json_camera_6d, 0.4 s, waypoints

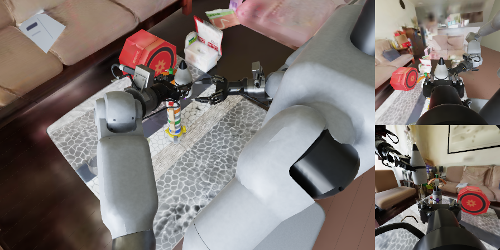R 29 -126 898, -96 2 30, 16 -80 58, 84. L -11 -140 761, 48 -39 79, 84 46 -29, 56. Camera 992, 0 -58 -82
{"right": {"position": [0.029, -0.126, 0.898], "rotation": [-0.251, -0.596, -0.763, 0.158, -0.802, 0.576], "gripper": 0.084}, "left": {"position": [-0.011, -0.140, 0.761], "rotation": [0.249, -0.800, -0.545, 0.841, 0.458, -0.288], "gripper": 0.056}}

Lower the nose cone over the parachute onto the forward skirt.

{"right": {"position": [0.029, -0.126, 0.898], "rotation": [-0.254, -0.594, -0.763, 0.159, -0.804, 0.573], "gripper": 0.084}, "left": {"position": [-0.044, -0.220, 0.763], "rotation": [0.254, -0.822, -0.510, 0.852, 0.440, -0.285], "gripper": 0.014}}
